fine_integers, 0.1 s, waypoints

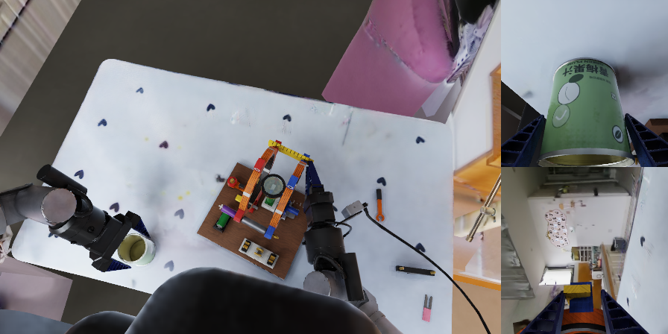R 467 -91 154, 97 25 1, 1 1 -100, 38. L 179 299 50, -11 -41 -91, 97 -26 0, 85. Camera 140 -12 915, 36 8 -93, 23 -97 0
46702,-9088,15436,-13094,10183,-10174,3787,17904,29940,5034,22491,17202,-4935,8490

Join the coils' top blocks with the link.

44569,-9731,15612,-13080,10200,-10175,3782,18143,30832,7841,22464,17247,-5009,8580
